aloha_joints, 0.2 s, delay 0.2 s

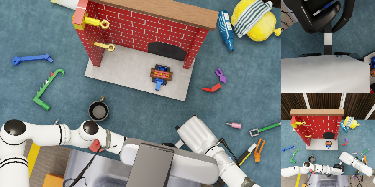R joints 48 -58 -6 -118 -82 50 -34, 302 -148 138, -5 9 -99, 55 83 5, 27, tips -13 75 128, -11 125 134, -17 90 80, -35 89 75, -54 94 72. L joints -49 -106 -34 -84 14 -26 -167, 260 -120 110, 55 -32 -77, -55 -84 -4, 16, tips 20 76 128, 23 115 133, 24 86 78, 40 87 71, 58 93 65. Camera 195 -17 1360, 17 4 -98, 21 -98 0
[-0.861, -1.847, -0.597, -1.458, 0.243, -0.447, -2.918, 0.15, 0.020, 0.076, 0.128, 0.023, 0.115, 0.133, 0.024, 0.086, 0.078, 0.040, 0.087, 0.071, 0.058, 0.093, 0.065, 0.837, -1.018, -0.104, -2.051, -1.426, 0.866, -0.590, 0.27, -0.013, 0.075, 0.128, -0.011, 0.125, 0.134, -0.017, 0.090, 0.080, -0.035, 0.089, 0.075, -0.054, 0.094, 0.072]

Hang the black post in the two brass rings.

[-0.866, -1.833, -0.584, -1.482, 0.258, -0.392, -2.919, 0.00, 0.020, 0.075, 0.128, 0.023, 0.115, 0.133, 0.024, 0.086, 0.078, 0.040, 0.087, 0.071, 0.058, 0.093, 0.065, 0.873, -0.894, -0.097, -2.126, -1.437, 0.843, -0.531, 0.33, -0.013, 0.076, 0.128, -0.011, 0.125, 0.134, -0.017, 0.090, 0.080, -0.035, 0.089, 0.075, -0.054, 0.094, 0.072]
